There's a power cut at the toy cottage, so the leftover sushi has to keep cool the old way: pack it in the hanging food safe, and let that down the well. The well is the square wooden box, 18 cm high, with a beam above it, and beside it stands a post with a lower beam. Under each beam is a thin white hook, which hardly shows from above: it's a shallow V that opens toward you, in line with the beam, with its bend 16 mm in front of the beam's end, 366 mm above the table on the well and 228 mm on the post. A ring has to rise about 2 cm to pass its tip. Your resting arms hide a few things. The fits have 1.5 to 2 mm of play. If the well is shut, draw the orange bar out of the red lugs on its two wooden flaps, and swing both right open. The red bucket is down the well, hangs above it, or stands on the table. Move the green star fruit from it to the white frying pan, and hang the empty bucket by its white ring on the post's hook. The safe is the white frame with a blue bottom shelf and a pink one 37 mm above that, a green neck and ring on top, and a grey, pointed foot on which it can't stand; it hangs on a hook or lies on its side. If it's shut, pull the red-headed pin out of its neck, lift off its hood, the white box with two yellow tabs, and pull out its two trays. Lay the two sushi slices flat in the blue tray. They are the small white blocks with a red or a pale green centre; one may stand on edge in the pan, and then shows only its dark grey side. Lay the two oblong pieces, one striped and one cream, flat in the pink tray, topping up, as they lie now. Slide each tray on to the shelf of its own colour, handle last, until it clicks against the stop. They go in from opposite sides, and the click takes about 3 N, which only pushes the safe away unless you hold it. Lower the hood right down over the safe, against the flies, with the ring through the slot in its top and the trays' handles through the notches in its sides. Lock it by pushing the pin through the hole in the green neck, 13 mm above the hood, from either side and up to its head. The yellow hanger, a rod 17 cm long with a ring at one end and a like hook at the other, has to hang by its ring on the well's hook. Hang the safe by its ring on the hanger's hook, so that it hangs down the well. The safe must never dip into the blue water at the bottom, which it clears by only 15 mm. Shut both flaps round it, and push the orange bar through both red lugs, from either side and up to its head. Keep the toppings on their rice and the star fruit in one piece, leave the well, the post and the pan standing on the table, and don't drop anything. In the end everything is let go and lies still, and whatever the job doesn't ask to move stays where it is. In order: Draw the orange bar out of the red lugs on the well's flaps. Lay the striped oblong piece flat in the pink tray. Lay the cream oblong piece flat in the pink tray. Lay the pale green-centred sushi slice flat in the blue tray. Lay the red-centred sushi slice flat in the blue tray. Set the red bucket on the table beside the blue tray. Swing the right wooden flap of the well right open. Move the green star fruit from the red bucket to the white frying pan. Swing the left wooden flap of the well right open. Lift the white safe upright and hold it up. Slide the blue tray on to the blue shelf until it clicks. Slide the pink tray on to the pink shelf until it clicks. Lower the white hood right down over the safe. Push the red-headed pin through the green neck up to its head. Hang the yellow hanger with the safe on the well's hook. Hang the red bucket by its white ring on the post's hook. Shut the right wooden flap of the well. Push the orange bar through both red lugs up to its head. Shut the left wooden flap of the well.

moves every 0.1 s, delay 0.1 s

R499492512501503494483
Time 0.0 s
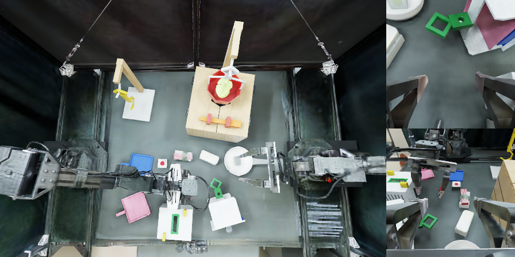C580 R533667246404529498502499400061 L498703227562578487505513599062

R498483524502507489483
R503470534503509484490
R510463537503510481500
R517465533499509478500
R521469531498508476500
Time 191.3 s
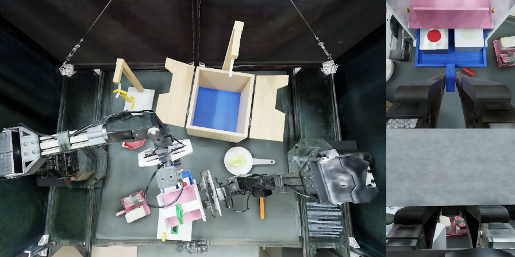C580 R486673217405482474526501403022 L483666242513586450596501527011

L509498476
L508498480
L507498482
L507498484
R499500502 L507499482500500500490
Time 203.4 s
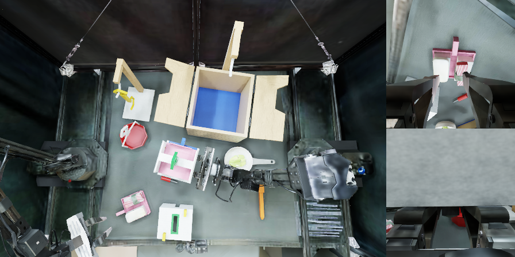C580 R482680252405483526474499403022 L422695196532594516545499411030

R499499494 L496533505501505501500
R500500495 L499516503501503500500
R500500495 L501507502
R499499495 L502505502502502499500
R500500495 L502504502
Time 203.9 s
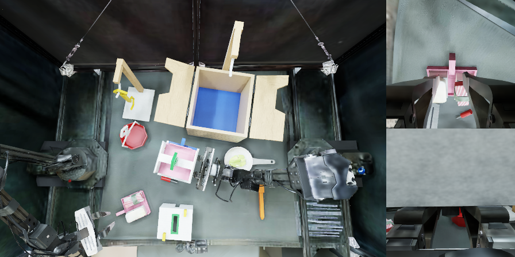C580 R482680251405483526474500403022 L420705197531594512541499409030

R499499496 L502504502
R500500495 L502504503
R499498495 L502504503503501499500
R500500495 L502503502
R499499495 L502503502
R500500494 L502503501
R500500495 L502503501
R500500495 L502503501
R500500495 L502503501
R500500495 L501502501
R499499495
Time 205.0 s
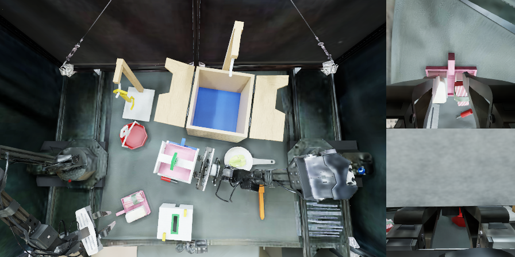C580 R482680251405483525474500403022 L420706197531594514540500408030

R500500496
R500499498
hold
hold
hold
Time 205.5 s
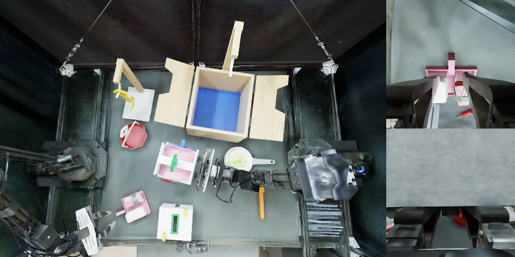C580 R482680250405483525475500403022 L420706197532594514540500408030

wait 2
L504510503
L507518505500499500500
L507516504
L507516505
L506515504
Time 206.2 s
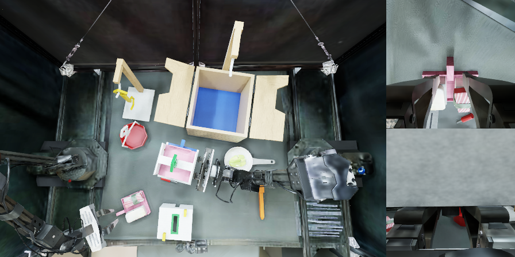C580 R482680250404483524475500403022 L421711199532594514539501408030

L506513503
L506511504
L506509503
L506509503
L505509504
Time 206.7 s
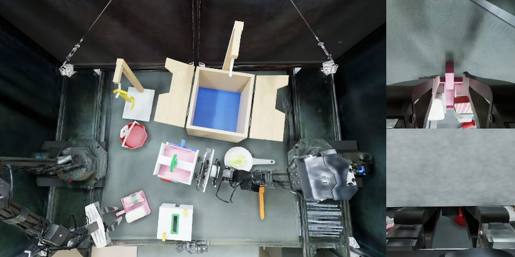C580 R482680250404483524475500403022 L423716199532594514539501408030

L504506503
L503503502
L503501502
L501499500
L500499499500500500500
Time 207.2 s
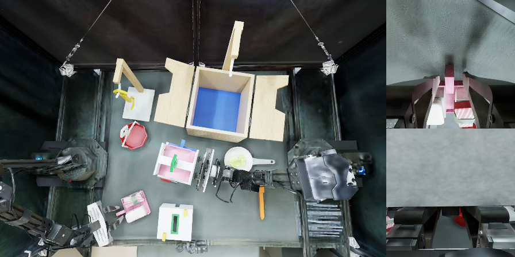C580 R482680250404483524475500403022 L423718200532594514539501408030

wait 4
L500499499499499500470
L500499499499500500470
L500499499500500500484
L500499499500500500490
L501499499500500500490
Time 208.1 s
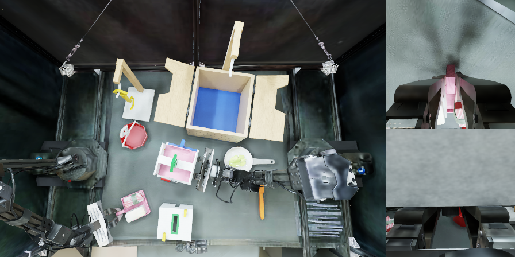C580 R482680250404483524475500403022 L423718200532594514539501408011

L500499499500500500490
hold
L501499498
hold
hold
L500499498
hold
hold
L501499498
hold
hold
hold
L500499497
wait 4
L502485498498500500490
L504470496497500500490
L506457498497496500490
L506452502498493500490
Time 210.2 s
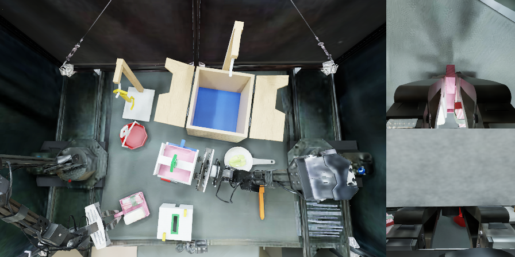C580 R482680250404483524475500403022 L423712199532594513539500408011

L510448507499487500490
L514444509499483500490
L517442512499479500490
L517441512499478500490
L522445509500477500490
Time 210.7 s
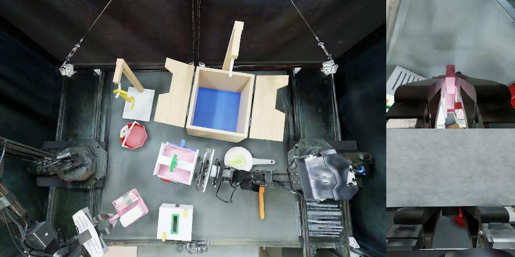C580 R482680250404483524475500403022 L428689202528594519558499418011

L527449506501476500490
L537456500500475500490
L544461496500475500490
L546471493499478499490
L544480492499481499490
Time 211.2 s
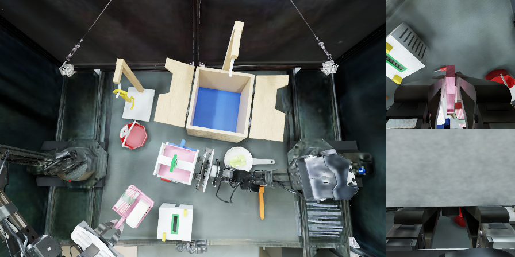C580 R482680250404483524475500403022 L442670202519594528582500443011

L539485493499485499490
L539488495499486499490
L541488497499486498490
L540489499499486498490
L536489502499488498490
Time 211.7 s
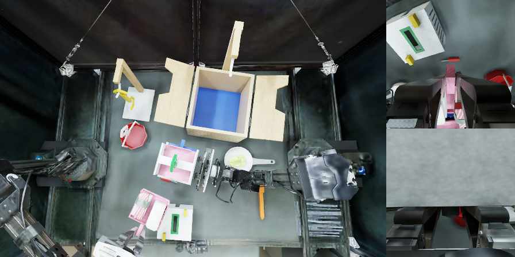C580 R482680250404483524475500403022 L460665199513594532593500462011

L531490505499491499490
L527490507499492499490
L522491507499493498490
L517492506499495498490
L511494507500497499490
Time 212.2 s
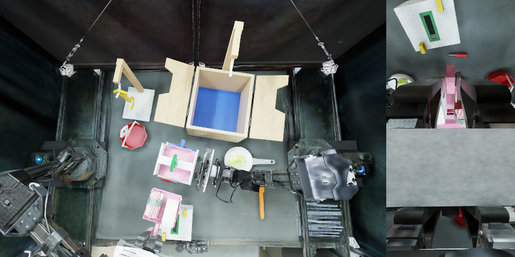C580 R482680250404483524475500403022 L471663200509594533596500474011

L507495510
L506495512
L505496513
L504496513
L503497514
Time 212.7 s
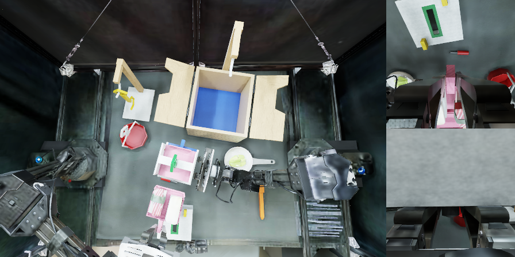C580 R482680250404483524475500403022 L473664202508594534597501475011

L502494511
L502492508
L500492507
L500492506
L500491506
L500491506
L500491506
L501491506
L501491506
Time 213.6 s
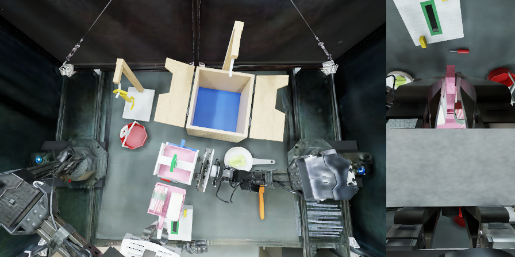C580 R482680250404483524475500403022 L474665204507594534597501475011

L501494505
L500495504
L500495504
L500495504
L500495503
L501494504
L501496503
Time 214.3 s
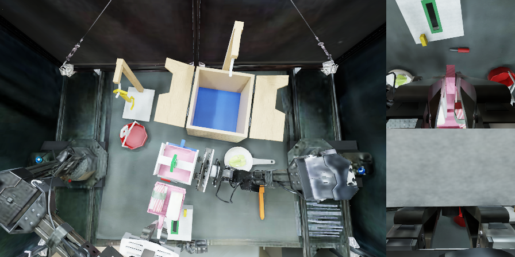C580 R482680250404483524475500403022 L474664205508594534597501475011

L500497503
L500497502
L500496503
L500496502
L501497503
L501497503
L500497503
L500497502
L500497502
L500497502
L501497502
L500497502
L500498502
L501497502
L500497502
L502496506501499499490
L503496509
L504497514
L505498517
L505499519
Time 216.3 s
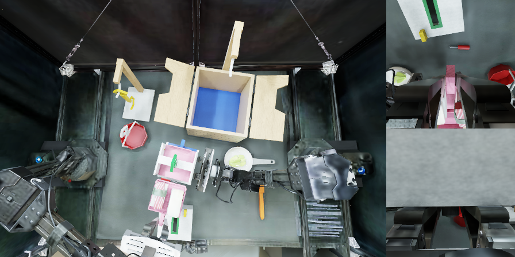C580 R482680250404483524475500403022 L475663207508593535597501476011

L505498521
L506501523
L507502526
L507501529
L508499532
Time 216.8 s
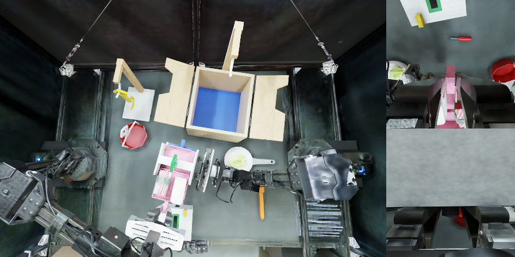C580 R482680250404483524475500403022 L477664217508593535597500476011

L508500532
L508500533
L506500527
L505500524
L504500519
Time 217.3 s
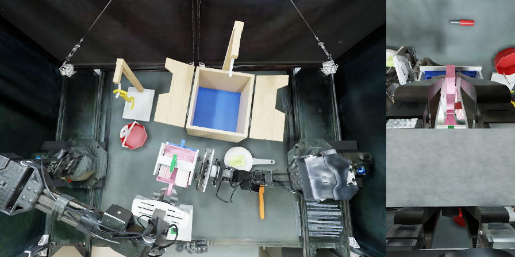C580 R482680250404483524475500403022 L480665229508593534597500476011

L504501518
L504501518
R500500497 L505502520
R500501497 L506502521
R499500494 L506502522
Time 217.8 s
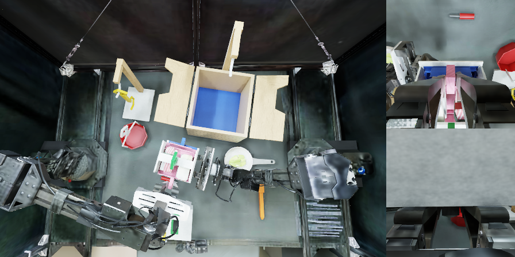C580 R482680252405483526474500404022 L481665233509594534597500474011

R499500493 L506501514
R499500491 L505501509
R498499492 L503501501
R499499493 L503500500
R499499492 L502501498
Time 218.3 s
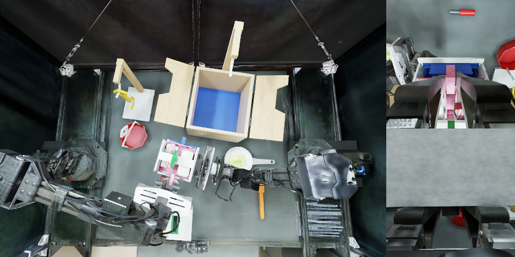C580 R482680252405483526473499404022 L481664236509594533597500475011

R499500493 L500502496500499500490
R499500493 L499501494
R499500494 L499501495
R499500495 L500501496
R499500496 L500501498
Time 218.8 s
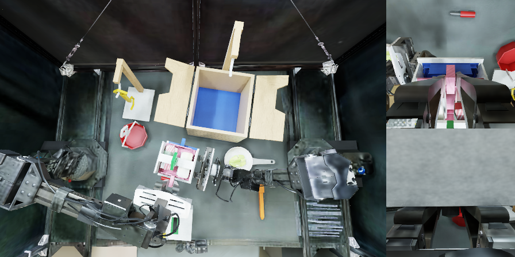C580 R482680251405483525474500403022 L481664235509594534597499476011

R499500496 L500501498
R499500496
R499500496 L500501498
R499500496
R499500496 L500501498
R499501496 L500501498
R499500497
R499500497
R499500497
R499500497
R499500498
hold
hold
R499500498
R499500498
R499500498
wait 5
L500500501500500500520
L501501501501501500520
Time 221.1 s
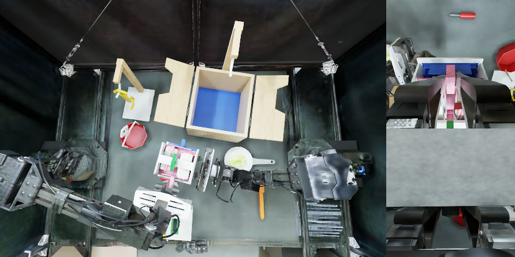C580 R482680251404483525475500403022 L481665234509594534597500476012

L500500501501500500516
hold
R500500503
R500500502
R500500502
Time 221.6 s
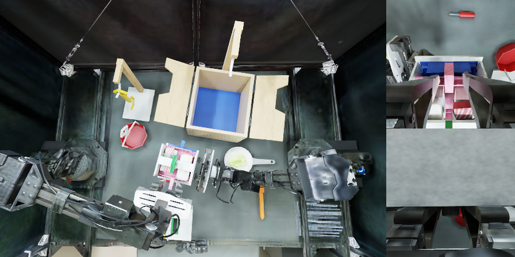C580 R482680250404483524476500403022 L481665234508594534597500477030

hold
R500501503
R500501502 L499491495499502500500
L499483491
L499477485500497497500
L500475480502493494500
L502483477502488490500
L504489476502485486500
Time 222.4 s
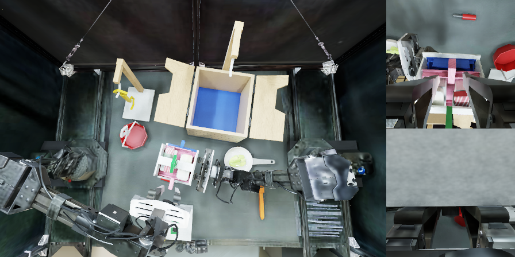C580 R482680250404483524476500403022 L481657229510593536598496483030

R500501502 L505495475502483483500
L504498475501483482500
L504499473500483480500
L504499473499483480500
L503501472498484480500
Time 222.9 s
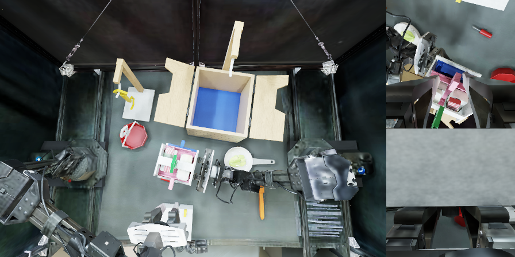C580 R482680250404483524476500403022 L483656220522588542596472508030

L502502472497484479500
L501502472495485479500
L500502471493486479500
L499502475492486478500
L499503476491488478500
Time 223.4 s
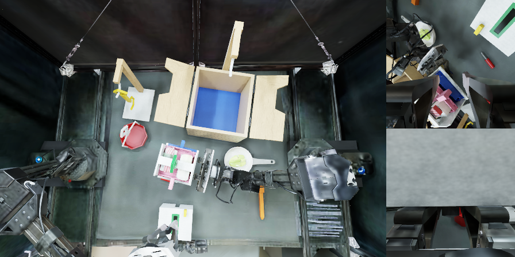C580 R482680250404483524476500403022 L484656206540580544573443537030

L499504478489489478500
L498502480487489478500
L498503482485490478500
L498505484485490478500
L498509485484491479500
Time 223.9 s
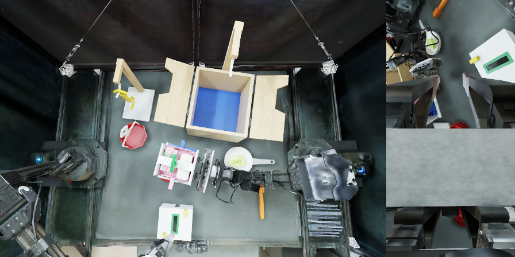C580 R482680250404483524475500403022 L483659196557572539542433561030

L497510487483492479500
L495514489482494481500
L494516490481495482500
L491520491480496484500
L489523492478497485500
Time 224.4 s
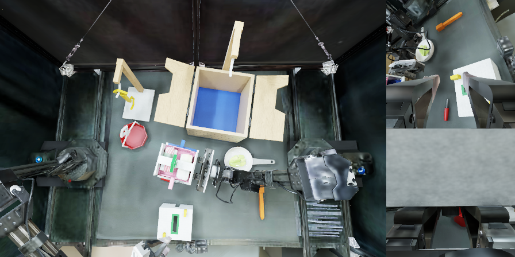C580 R482680250404483524475500403022 L481667190573562529513445583030

L484527492477499489500
L480529493476501492500
L475531494477502496500
L472533496477502499500
L473530497480502501500
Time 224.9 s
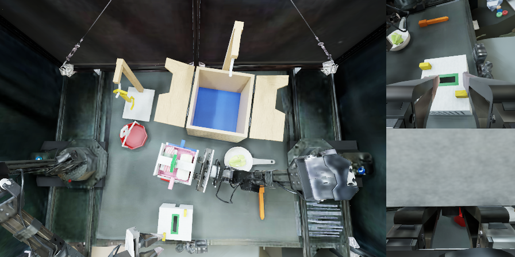C580 R482680250404483524475500403022 L473680186580559509504480598030

L475526499483502503500
L485516501491502502500
L492507501497502501500
L497502502
L499501503
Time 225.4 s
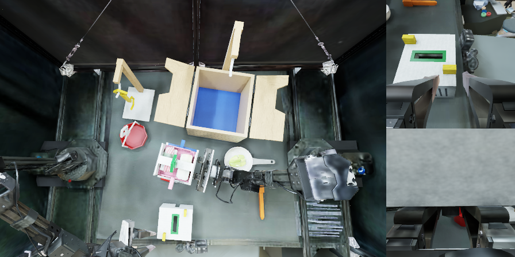C580 R482680250404483524475500403022 L466688185579562496505500600030

L499501503
L499501502
L499501503
L499501503
L499501503
L499501503
L499501502
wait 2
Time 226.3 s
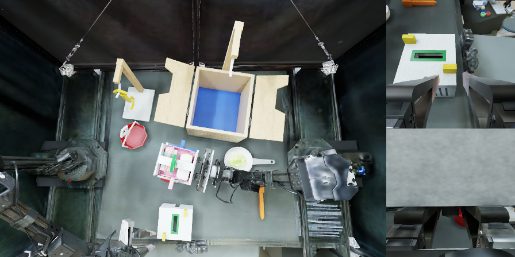C580 R482680250404483524475500403022 L466688185579561496506500600030

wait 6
L509507501501499500507
L516511501501499500507
L517512501
L518509501
L517508499
L515507499
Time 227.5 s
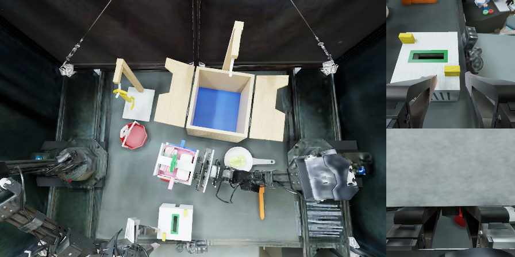C580 R482680250404483524475500403022 L469692186578562497506498600036

L514505499
L513504500
L512504500
L512503499
L509502500
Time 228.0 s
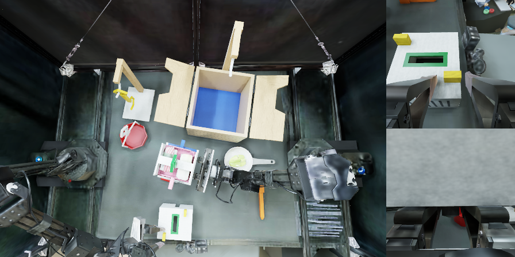C580 R482680250404483524475500403022 L473695186578562497506498600036

L508500500
L505499499
L504498499
L501497497498500499500
L501497498
L502497499
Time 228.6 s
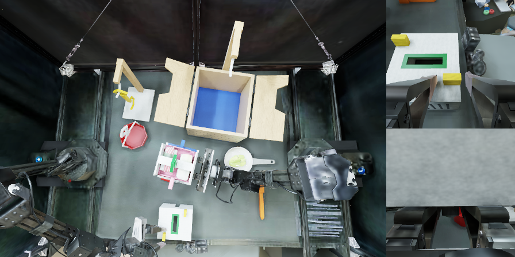C580 R482680250404483524475500403022 L474696185579562496505499600036

L501498500
L501498500
L501498499
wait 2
L501498500
hold
L501498500
hold
L500499500500500500464
L501498500500500500464
L501499500500500500478
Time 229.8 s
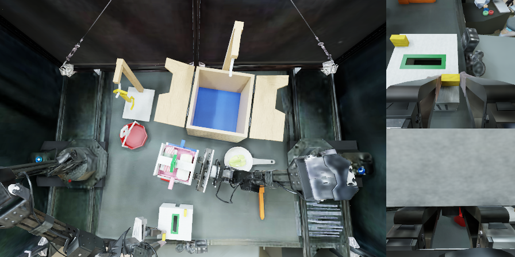C580 R482680250404483524475500403022 L474696185579561496506499600023

L501499501500500500478
L501499500500500500478
hold
L501498500
L501498500
hold
L502484501
L504468502500499500490
L505472500
L503469502497497500490
L501464504498497500490
